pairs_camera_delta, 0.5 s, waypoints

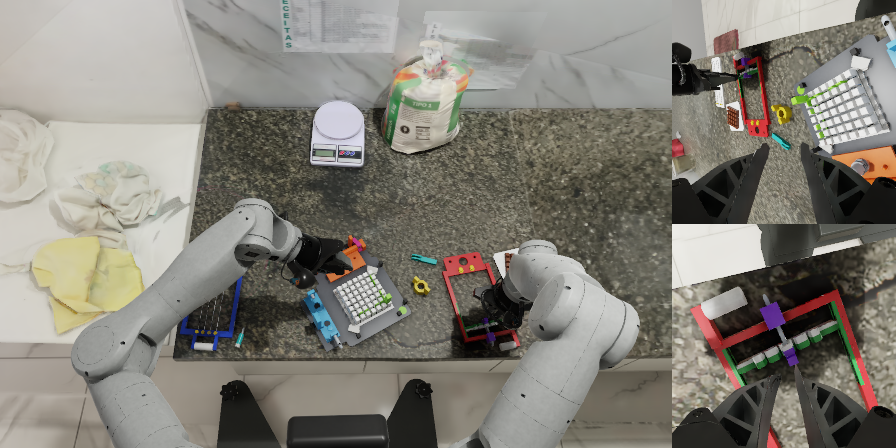R 376 218 1229, -8 50 87, -98 -21 3, 17. L 23 98 1110, 70 33 63, -72 34 61, 31. Camera 1236, 2 -47 -88

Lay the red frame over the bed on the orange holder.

R: position x=+18 y=+15 z=-7 rotation rx=-6.7 ry=+12.6 rz=+31.5 grip=+1 | L: position x=+0 y=+0 z=+0 grip=+1
